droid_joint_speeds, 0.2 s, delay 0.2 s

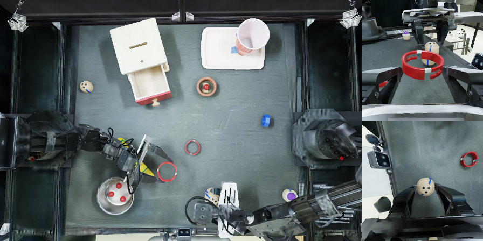R joints 33 10 24 -22 39 55, -193 -93 60, 4 38 -92, 99 -10 0, 47. L joints -1 14 58 25 -67 -7, -95 51 103, -42 -90 -14, -91 42 0, 56. Camera 3 -6 849, 8 1 -100, 0 -100 -1

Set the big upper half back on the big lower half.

[0.01, -0.01, 0.01, -0.01, 0.00, 0.01, 0.94, 0.00, 0.00, 0.00, 0.00, 0.00, 0.00, 0.74]
